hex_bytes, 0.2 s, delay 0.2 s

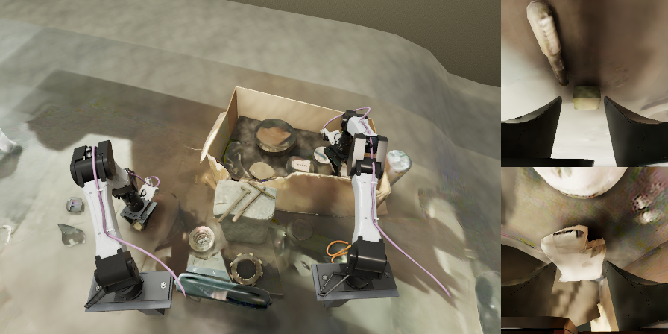R 389 1031 688, -1 100 -5, 89 3 46, 69. L -456 1127 486, 0 100 -1, 93 0 -37, 61. Camera 1133, 0 83 56, 100 0 0

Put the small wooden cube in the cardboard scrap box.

73B7A25B180480C9463348037FF81680180C7FCC50
